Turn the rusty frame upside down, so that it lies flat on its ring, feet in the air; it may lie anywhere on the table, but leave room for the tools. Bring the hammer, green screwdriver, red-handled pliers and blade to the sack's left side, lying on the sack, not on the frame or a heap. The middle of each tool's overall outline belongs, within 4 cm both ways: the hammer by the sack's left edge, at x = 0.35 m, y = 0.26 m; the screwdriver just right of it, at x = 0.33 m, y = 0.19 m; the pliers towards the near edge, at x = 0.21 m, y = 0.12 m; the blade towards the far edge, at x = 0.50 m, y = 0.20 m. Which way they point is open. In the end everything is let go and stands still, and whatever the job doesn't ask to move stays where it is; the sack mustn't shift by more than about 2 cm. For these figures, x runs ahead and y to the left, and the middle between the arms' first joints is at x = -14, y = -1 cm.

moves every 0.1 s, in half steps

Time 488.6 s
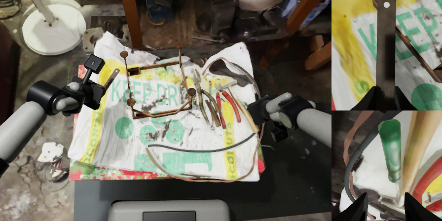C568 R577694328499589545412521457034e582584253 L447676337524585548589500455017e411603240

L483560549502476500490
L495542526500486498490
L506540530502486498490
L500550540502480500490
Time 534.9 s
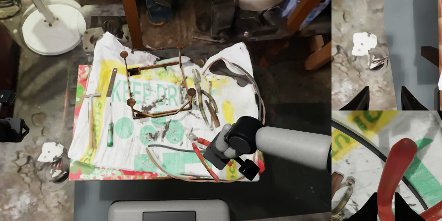C568 R539686287503599516437515423015e586577250 L387680304501596527600500496029e397589222

R492482466500484492490e506490494
R503492490500494496490e502496498
R506500498
R506500500
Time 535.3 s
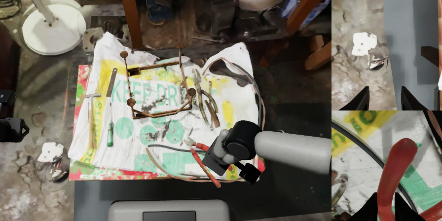C568 R538684285505599517441516421015e586576249 L387680304501596527600500496029e397589222

R504500498
R504500498
R504500498
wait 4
R488506503502500502490e494506506
R453518511506504508490e483518517
R405534521511510515490e464536532
R353542526513518525490e442556545
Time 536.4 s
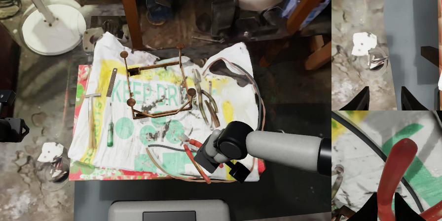C568 R529688288501597522436518426015e582580253 L387680304501596527600500496029e397589222

R325544524515524527490e426566548
R317542518515532525490e412570547
R318534514513540523490e402570539
R330526501509544520490e399566529
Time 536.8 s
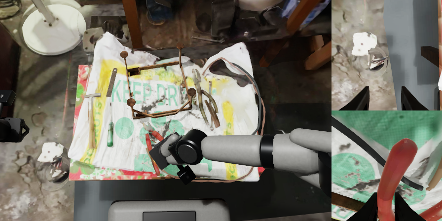C568 R496696294492594534416513447015e566592261 L387680304501596527600500496029e397589222

R351516494505544514490e403556521
R379508487500540508490e413546513
R409504483498532504490e430532506
R445502485498522502490e456520502
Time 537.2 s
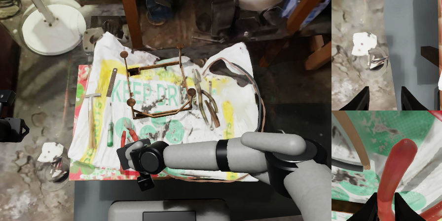C568 R475697292497593537405509470015e552600263 L387680304501596527600500496029e397589222

R473500491500510502490e480510501
R492502496
hold
hold
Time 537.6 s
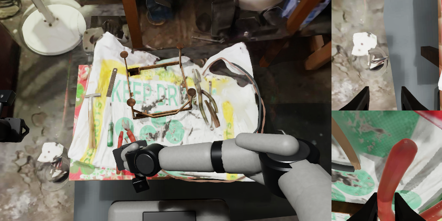C568 R474698292497593537404509472015e550601263 L387680304501596527600500496029e397589222

R496500496
R496500496
R496500498
R496500498
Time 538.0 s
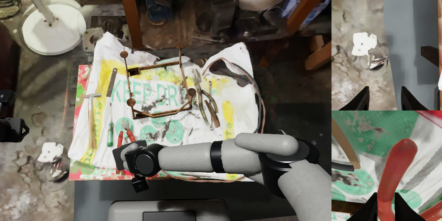C568 R473697292497593537404509472015e550601263 L387680304501596527600500496029e397589222

hold
hold
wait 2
R500512500
R500524500
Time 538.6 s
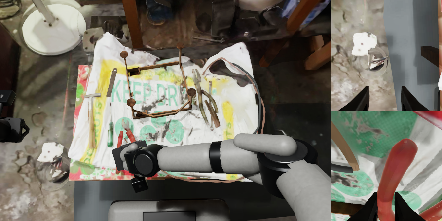C568 R474699292498593537404509473015e549602263 L387680304501596527600500496029e397589222

R500528498
R496528498
R494526500
R494516498
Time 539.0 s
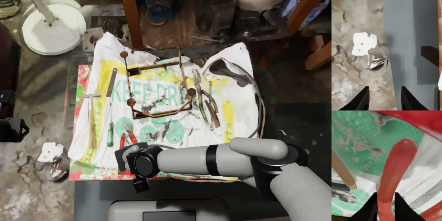C568 R474705292499593537404509474015e547605262 L387680304501596527600500496029e397589222

R494510498
R494512498
R496508502500498500518
R496502500500498500518
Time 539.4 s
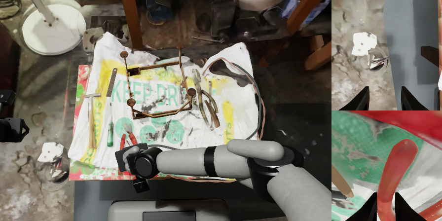C568 R474706291499593537404509474023e547606262 L387680304501596527600500496029e397589222

R496500498500498500516
hold
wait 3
R502490500
R502478498
